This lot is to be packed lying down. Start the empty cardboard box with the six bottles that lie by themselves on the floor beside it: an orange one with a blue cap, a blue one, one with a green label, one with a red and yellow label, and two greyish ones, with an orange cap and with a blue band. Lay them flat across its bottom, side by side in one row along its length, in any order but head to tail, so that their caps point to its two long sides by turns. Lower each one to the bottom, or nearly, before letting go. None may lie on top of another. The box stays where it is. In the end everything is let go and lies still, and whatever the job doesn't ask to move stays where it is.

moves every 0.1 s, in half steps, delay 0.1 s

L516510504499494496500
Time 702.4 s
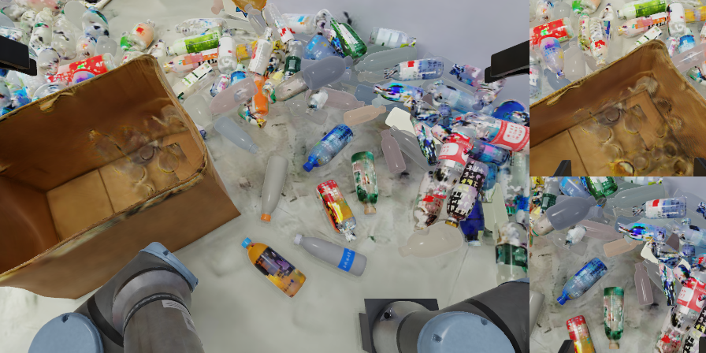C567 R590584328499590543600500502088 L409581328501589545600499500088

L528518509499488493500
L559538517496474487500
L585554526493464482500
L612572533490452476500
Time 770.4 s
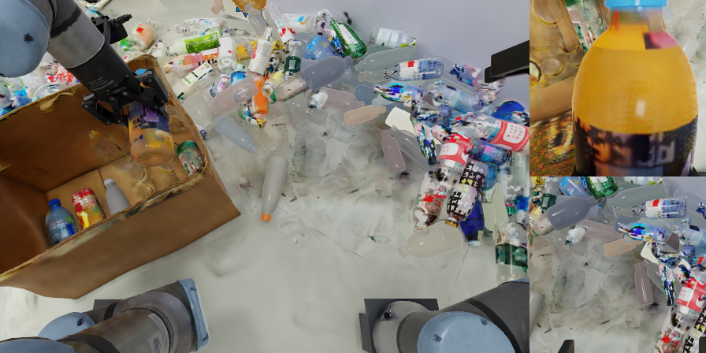C567 R590584328499590543600500502087 L444626334529594485594475523066

L425618524497470508490
L425658518501466510490
L429688508506466511490
L446706494510472510490
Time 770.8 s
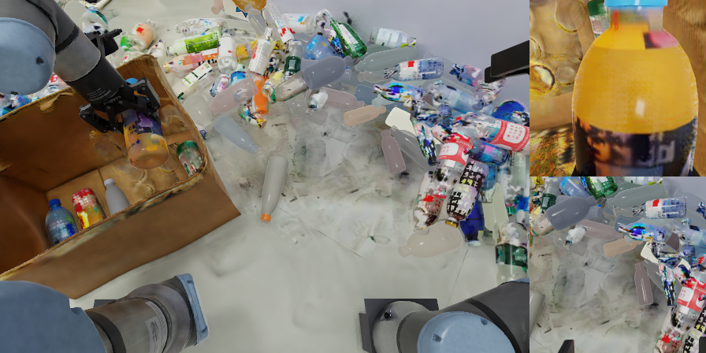C567 R590584328499590543600500502087 L436639337528595487592478533066

L460714480513476510490
L472722477508480506490
L479726476503484503490
L482730484496486499490
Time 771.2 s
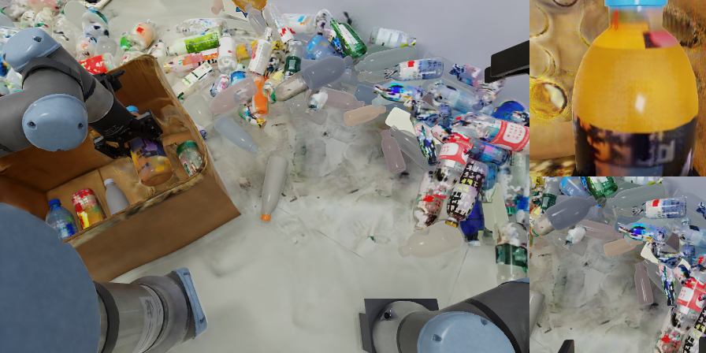C567 R590584328499590543600500502087 L430664336525597494588480542066

L484734490489488494490
L492722494486490494490
L499708496486492491490
L506678494489494494490
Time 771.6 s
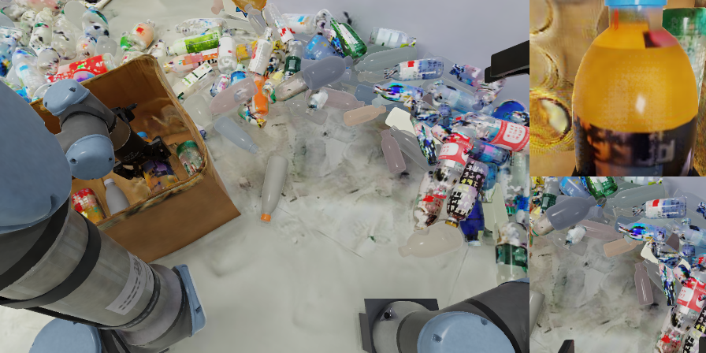C567 R590584328499590543600500502087 L428692336526596493586480547066

L510652493493496496490
L513622493
L513598493
L513576493
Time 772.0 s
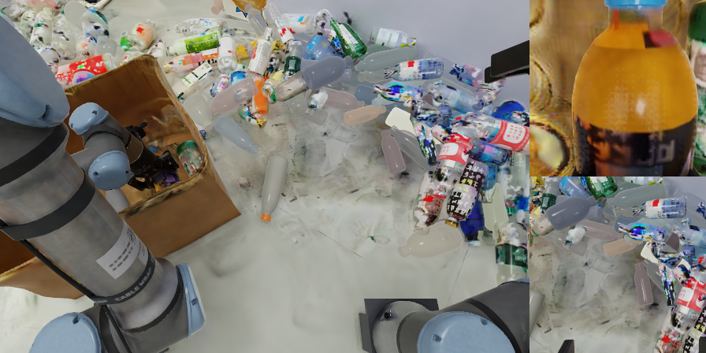C567 R590584328499590543600500502087 L428711335528595490585480550066

L513558493
L510540496499500499515
L507528496499500499515
L506516497499500499515
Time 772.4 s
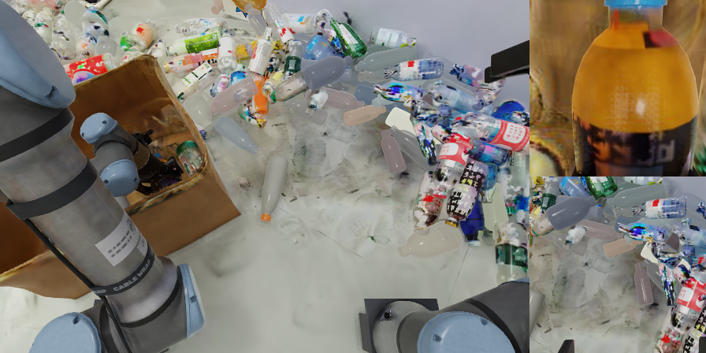C567 R590584328499590543600500502087 L429719335528595490584480550066

L504510499500500500515
L503504500500500500514
hold
hold
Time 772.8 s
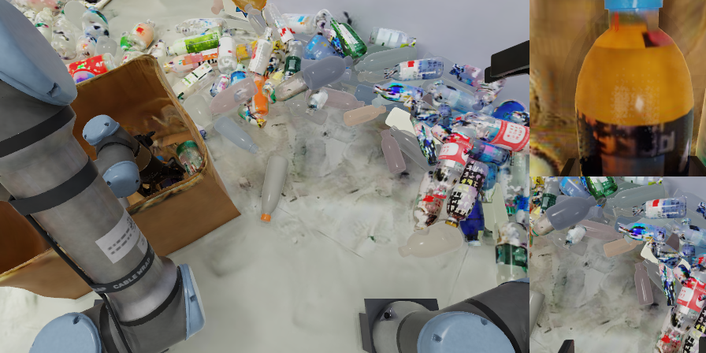C567 R590584328499590543600500502087 L429720334529595489584480550080

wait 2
L497486500
L493472501
L486440503
L480414506501504501500
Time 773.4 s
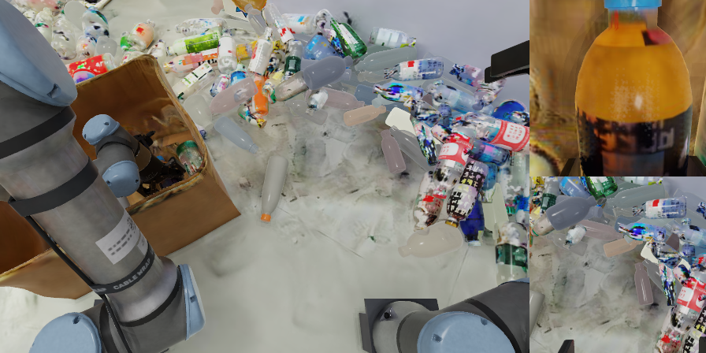C567 R590584328499590543600500502087 L429719334529595489584480550080

L484374499506510503500
L490340490510518504500
L506314477516528507500
L520300463518536510500
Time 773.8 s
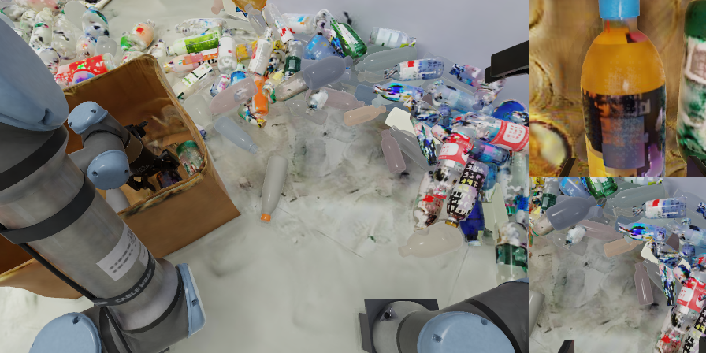C567 R590584328499590543600500502087 L428706335527596490586480546080

L533290459521544513507
L541286456521548513507
L545282463520554514507
L548280469517556514507
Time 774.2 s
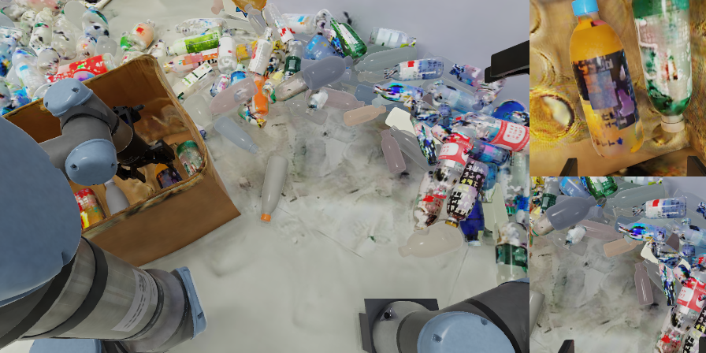C567 R590584328499590543600500502087 L431681331522597494594481530083

L552276482515560516500
L558276490513562516500
L578282499510562518500
L596290506507562521500
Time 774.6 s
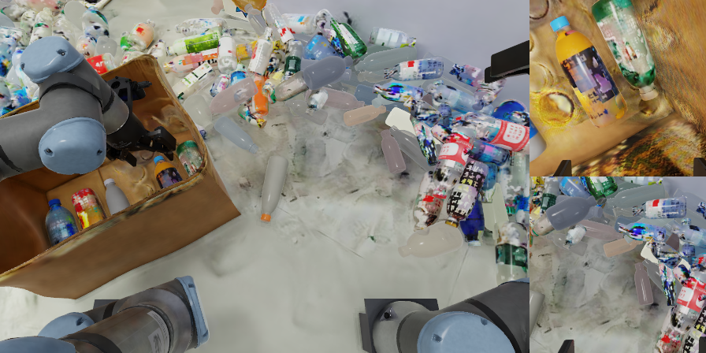C567 R590584328499590543600500502087 L437654329514599496599486505087

L626322513506556525500
L650352520503550528500
L677404528501540530500
L695446532501530533500
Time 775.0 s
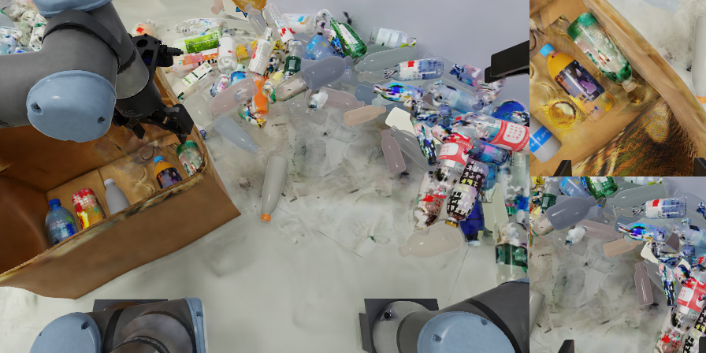C567 R590584328499590543600500502087 L451632330503600496598496481087

L705500536500520534500
L709538535500512534500
L702580533500504531500
L695610532501498530500
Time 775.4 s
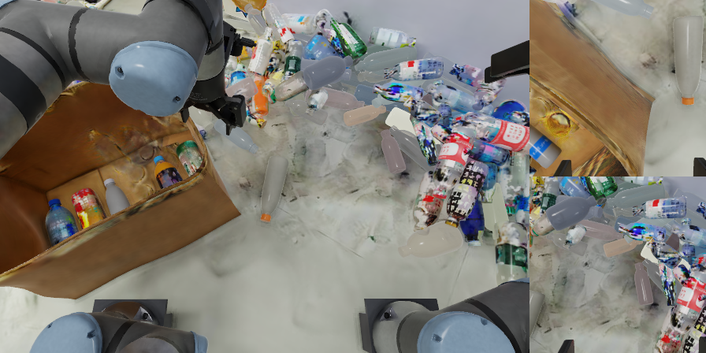C567 R590584328499590543600500502087 L474630335489599496595509471087

L682638528501492527500
L671656525501490527500
L655674521503488525500
L644684518501486524500
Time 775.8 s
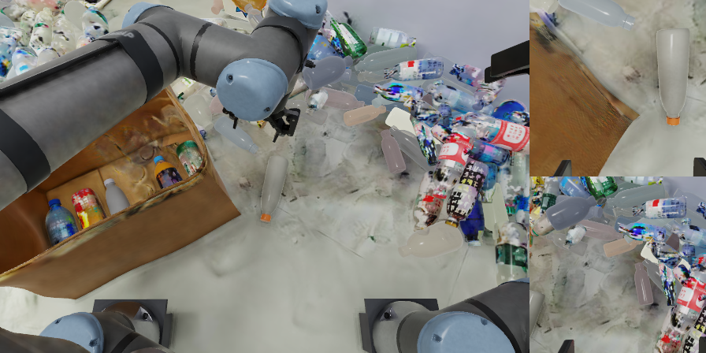C567 R590584328499590543600500502087 L496645339478597495594520473087

L624698515503486523500
L607708512503486520500
L578712507503488517500
L554716503503490514500
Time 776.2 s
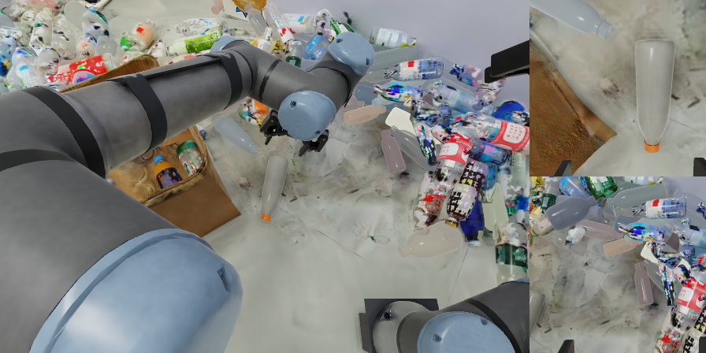C567 R590584328499590543600500502087 L512668341469595494593529479087

L525696500503492511500
L503676497503494508500
L489638497501496504500
L480608494
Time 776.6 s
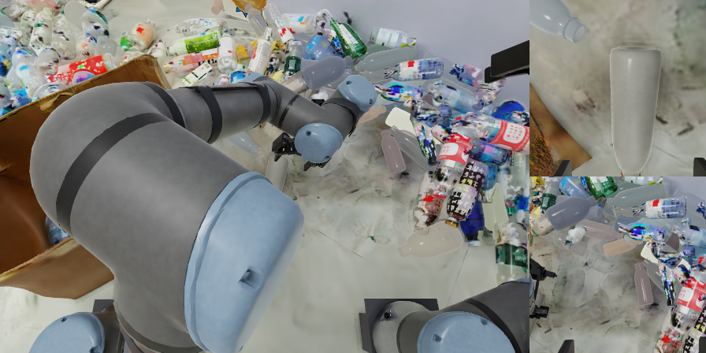C567 R590584328499590543600500502087 L517692341464593494592534483087

L484570496
L487542499
L492522500
L494512500
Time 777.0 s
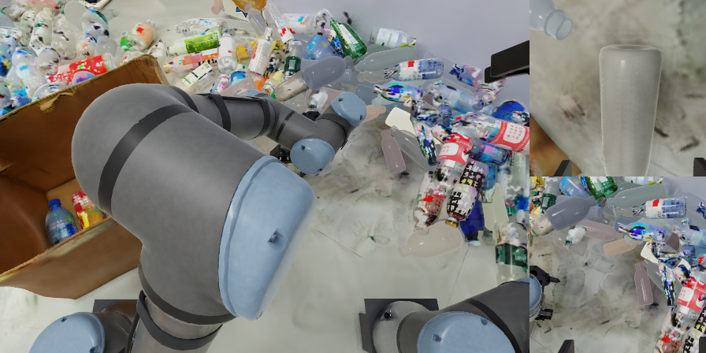C567 R590584328499590543600500502087 L515702341464593494592535483087

L496506499
L497502500
hold
hold
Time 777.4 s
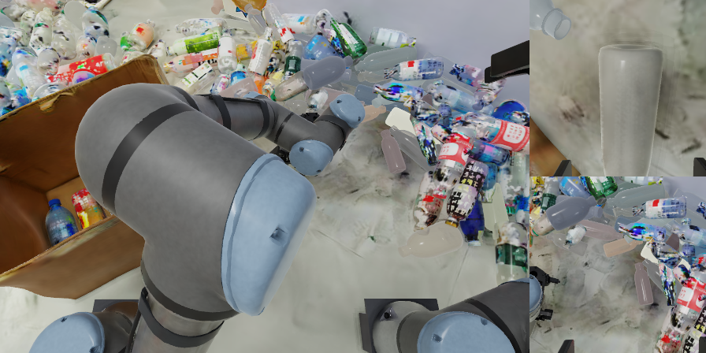C567 R590584328499590543600500502087 L515703341464593494592535483087

hold
L494508500
L492518500
L487538501500504500500
L482556501
L477572503500506500500
L472584503500506500500
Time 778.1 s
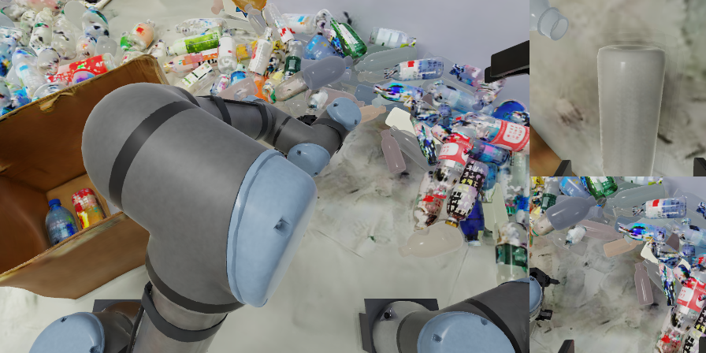C567 R590584328499590543600500502087 L513707341464593495592535482087

L470586501
L469586500
L470576498
L473566498
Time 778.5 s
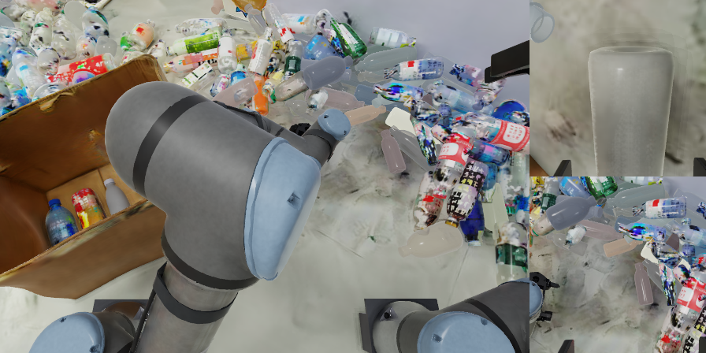C567 R590584328499590543600500502087 L510717341464593495592535481087

L477552497
L483542497
L489524497500500500460
L493512499500500500460
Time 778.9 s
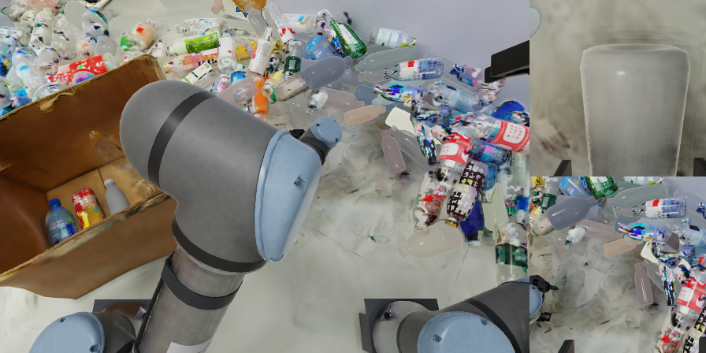C567 R590584328499590543600500502087 L507724341464593495592535480087

L497504500500500500460
hold
L500500500500500500460
L500500500500500500460
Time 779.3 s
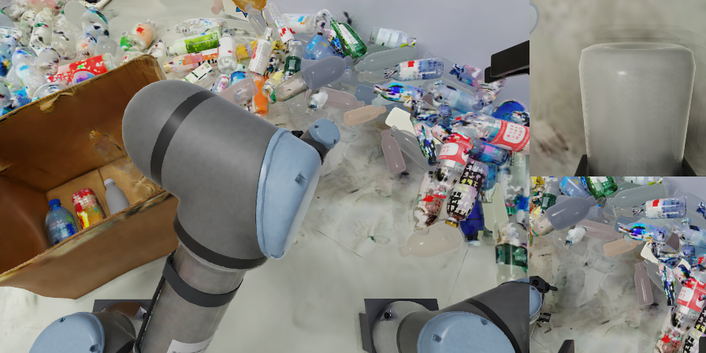C567 R590584328499590543600500502087 L507725341464593495592535480059

L501500499500500500460
L501500499500500500460
L501484499500500500460
L500466500
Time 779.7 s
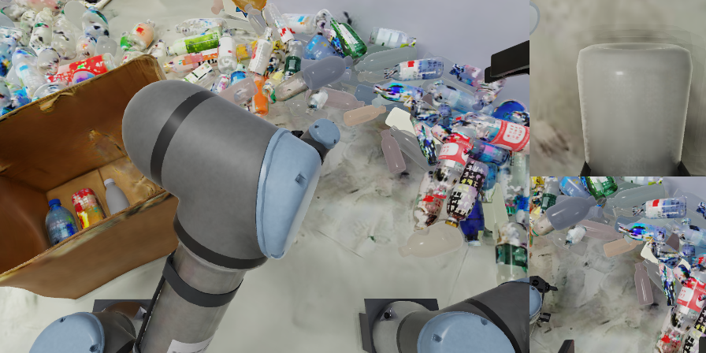C567 R590584328499590543600500502087 L507725341463593495592535480055

L500432500
L499402501
L490358504501494499490
L483322508504488496490
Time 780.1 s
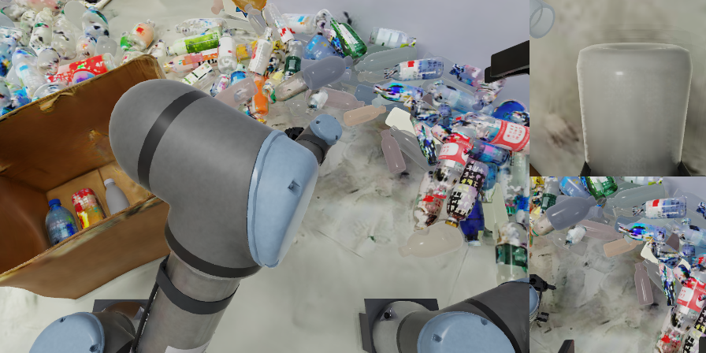C567 R590584328499590543600500502087 L507718341463593495592535480055

L469294514506478494490
L459276518509470492490
L448268521510464490490
L439264524510460487490
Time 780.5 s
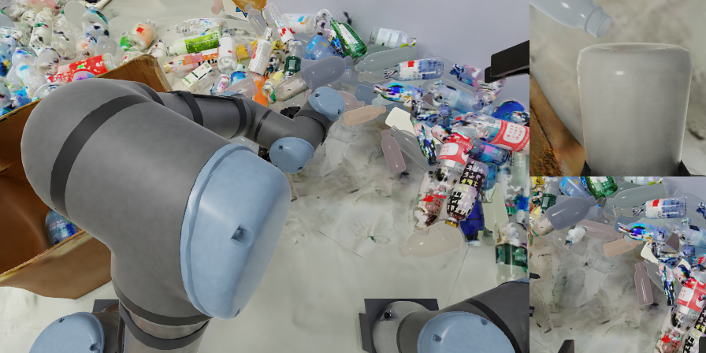C567 R590584328499590543600500502087 L503695343466594495593534488055

L431264524510456487490
L428264527511454486490
L418266525511452486490
L412268525509452486490
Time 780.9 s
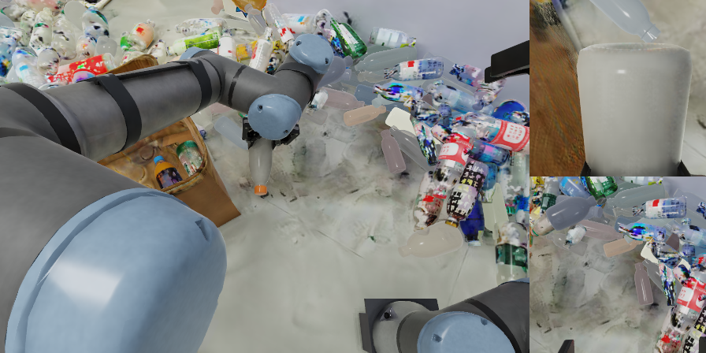C567 R590584328499590543600500502087 L495668346471596493595529506055

L397274521509452486490
L384280519507454484490
L360302512509456483490
L339324505509458483490
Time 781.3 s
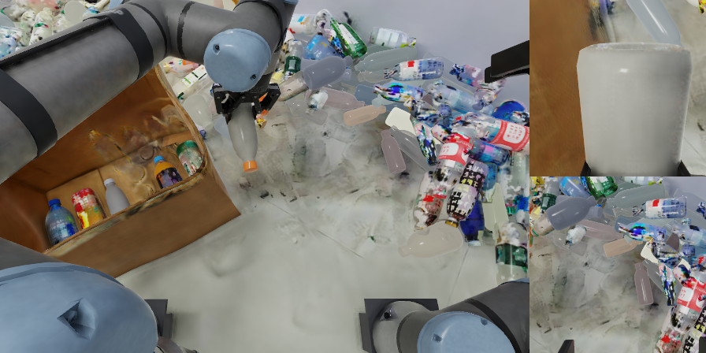C567 R590584328499590543600500502087 L483641349479597491594523526055

L318372495509464483490
L303412486509472483490
L313460479507480484490
L328498477509486486490
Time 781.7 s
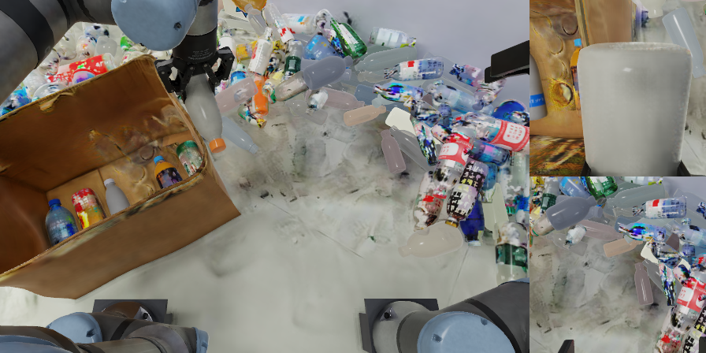C567 R590584328499590543600500502087 L462624349487599492590515541055

L364518480506490489490
L397528481506494492490
L434522487503496494490
L462514493
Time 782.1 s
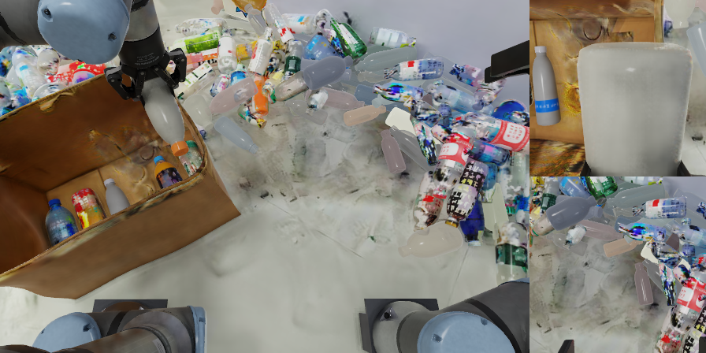C567 R590584328499590543600500502087 L445625347492599494589510545055

L482506496
L492502497
hold
hold
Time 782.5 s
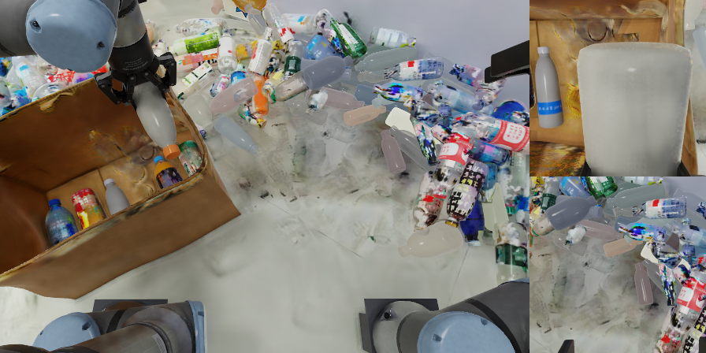C567 R590584328499590543600500502087 L441626346493600494588509546055

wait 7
L483514497501500499490
L466528494
L439562487504500499490
L417592478506500497490
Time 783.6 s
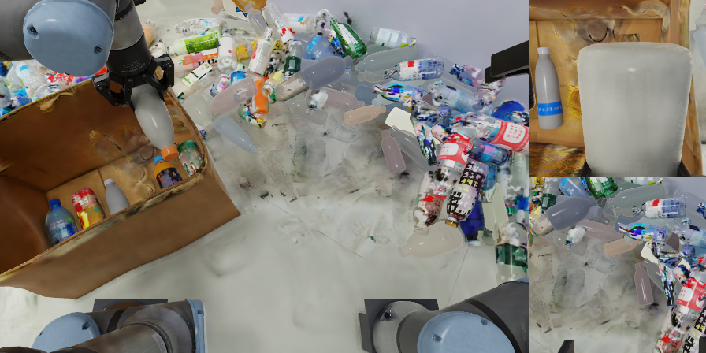C567 R590584328499590543600500502087 L439628346494600495588508546055

L405630470508496497490
L398656463510492496490
L404676457511488497490
L410686451513484496490
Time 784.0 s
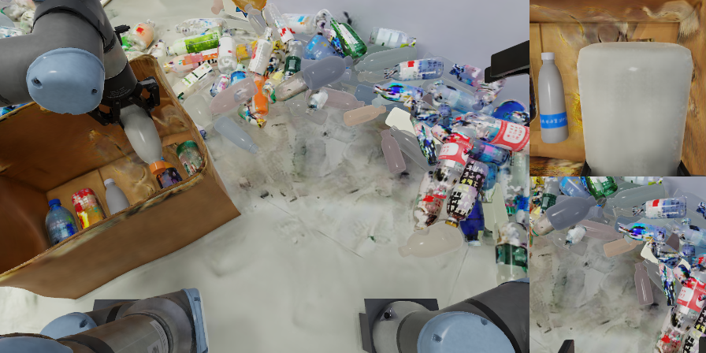C567 R590584328499590543600500502087 L429641343495600498588505548055

L417696450510484496490
L424702449507484493490
L428706450497490489490
L430710452490496484490
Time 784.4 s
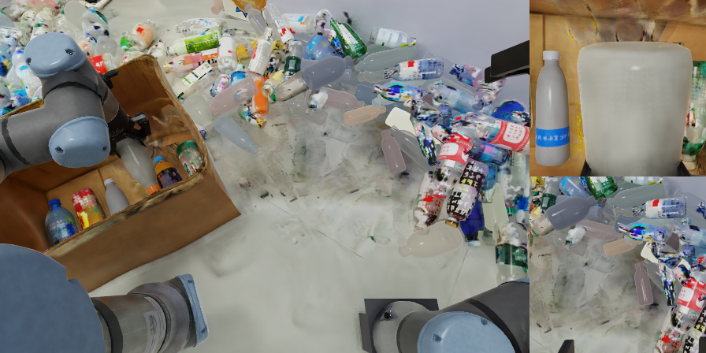C567 R590584328499590543600500502087 L418665338497600502585502553055

L437710456485504482490
L442710462482508479490
L456694470485508482490
L469680477487508484490
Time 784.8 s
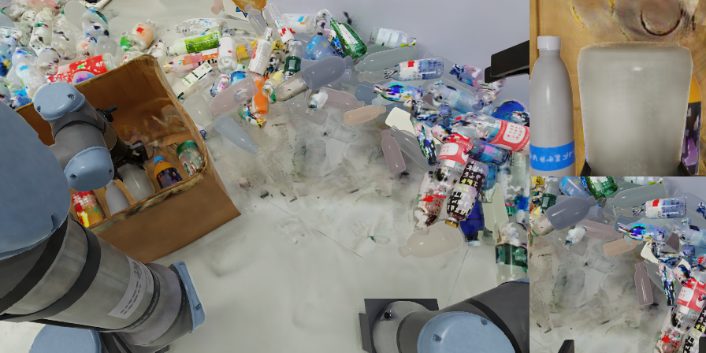C567 R590584328499590543600500502087 L410690333504600497585498553055

L482652484490506490490
L489630489493504493490
L494604494496502496490
L496584499
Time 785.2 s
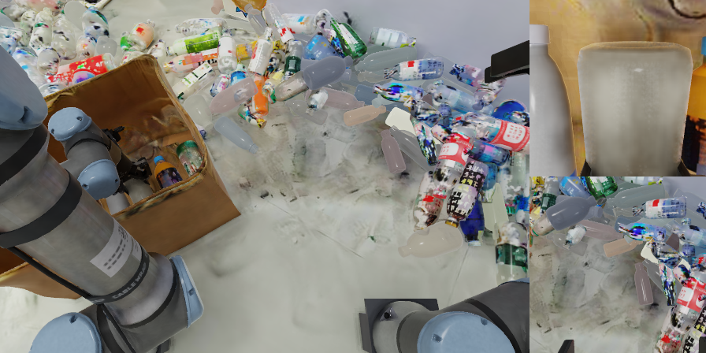C567 R590584328499590543600500502087 L407709330509599492586496551055

L499566499
L499554499
L499538499500500500515
L500528500500500500515
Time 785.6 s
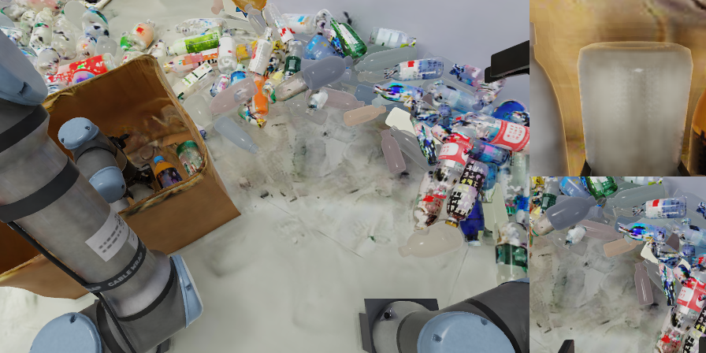C567 R590584328499590543600500502087 L407717330510599492586496551055

L499518501500500500515
L499510501500500500515
L499506501500500500515
hold
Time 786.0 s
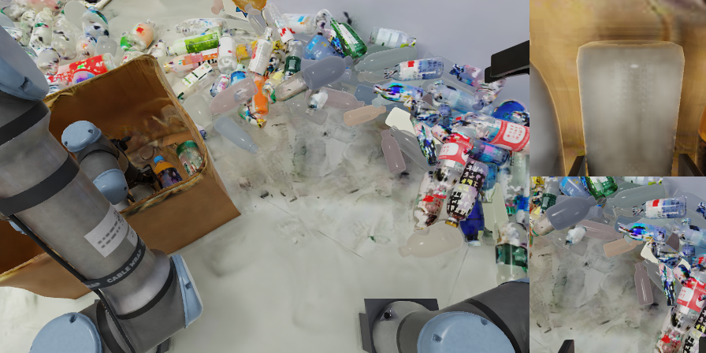C567 R590584328499590543600500502087 L407720330510599492586496551070

hold
hold
L499486501
L497470503
L496440501
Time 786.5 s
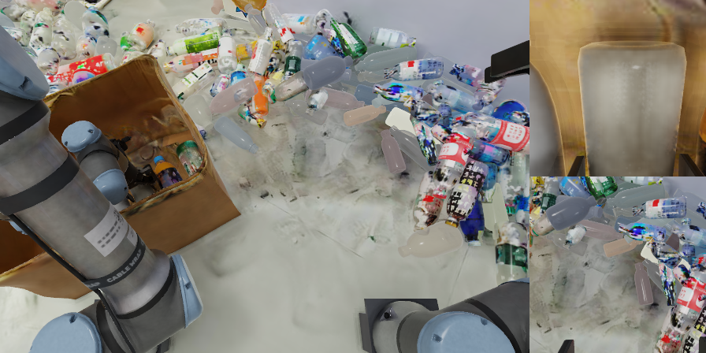C567 R590584328499590543600500502087 L407720330510599492586496551070

L494412503
L499376484501496501500
L506348466501494501500
L516330442503490503500
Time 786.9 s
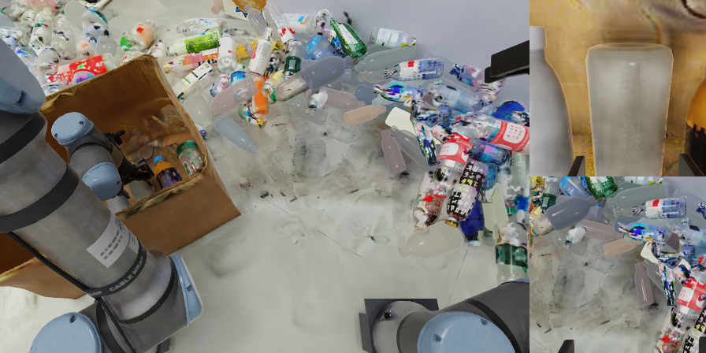C567 R590584328499590543600500502087 L406710330509599492586496551070

L523320421503488503500
L517310429504490504517
L509302441503492506517
L497294460504498507517
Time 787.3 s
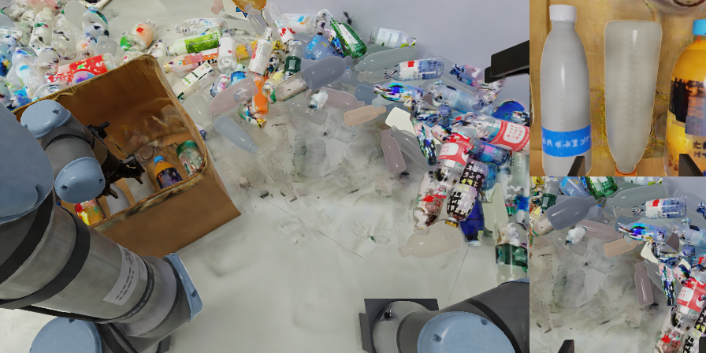C567 R590584328499590543600500502087 L408689323509599494584496555070

L486286477504500507517
L477278491506504509507
L472274500506506509500
L470276504506506509500
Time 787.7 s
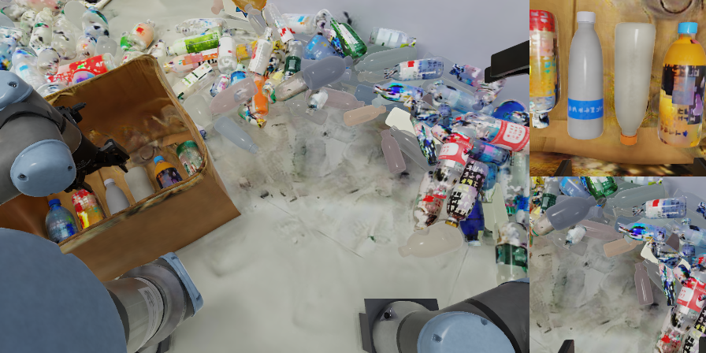C567 R590584328499590543600500502087 L406664320506600496584497555087

L470280507506508509500
L473302507506506509500
L475324506506506506500
L482362504506506506500
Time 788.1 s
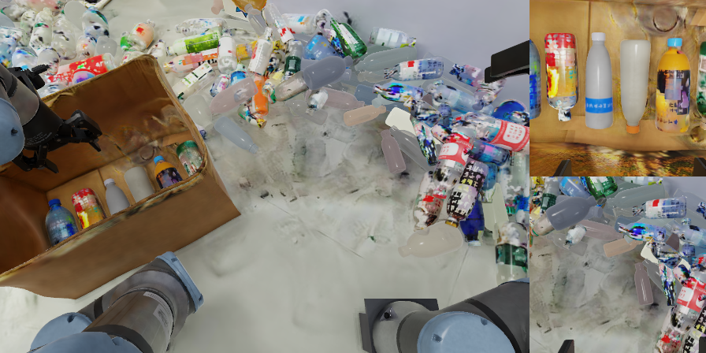C567 R590584328499590543600500502087 L402638322502600498585499552087

L486392503504504504500
L490428501
L494456500
L496476499
